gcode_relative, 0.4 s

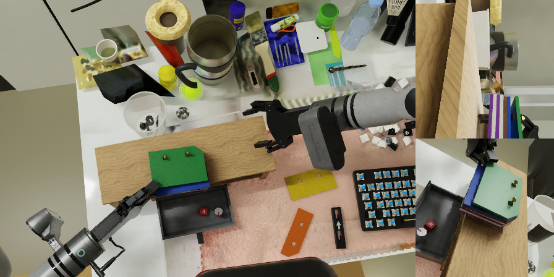R 367 -92 152, 18 67 -72, 87 23 43, 62. L 280 119 141, 58 -82 -5, 3 -4 100, 11. Camera 126 36 989, 27 -4 -96, -14 -99 0

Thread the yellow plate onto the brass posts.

T1 G91 G1 X-41.1 Y-70.8 Z-31.2 A-18.1 B7.9 C-7.5 S64.2
T2 G91 G1 X-18.2 Y25.1 Z1.6 A0.0 B0.0 C0.0 S10.4
